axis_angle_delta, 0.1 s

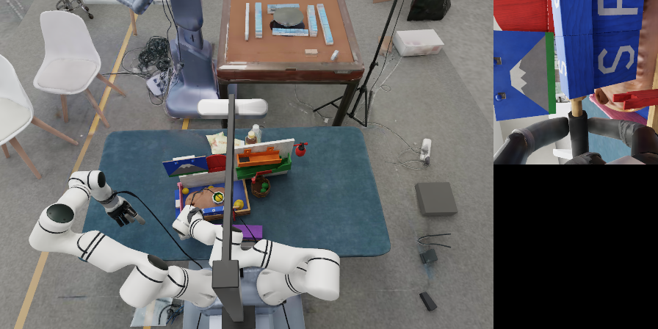R 320 198 150, 96 7 -28, -28 -4 -96, 15, tips 3 100 116, -12 115 149, -15 79 83, -30 81 74, -49 81 77. L 259 371 216, -27 -82 -50, 35 40 -85, 51, tips 7 86 130, 26 131 147, 27 71 84, 38 80 72, 51 86 60. Camera -151 -24 1290, 52 -2 -85, -4 -100 0

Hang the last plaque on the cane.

right position: 0.0 0.0 -0.5; rotation: 0.34 -0.03 0.94 0.3; gripper: 0.0; thumb: 0.0 0.0 0.0; index: 0.0 0.0 0.0; ring: 0.0 0.0 0.0; little: 0.0 0.0 0.0
left position: 0.0 0.0 0.0; gripper: 5.8; thumb: 0.0 0.0 0.0; index: 0.0 -0.1 0.0; middle: 0.0 0.0 0.0; ring: 0.0 0.0 0.0
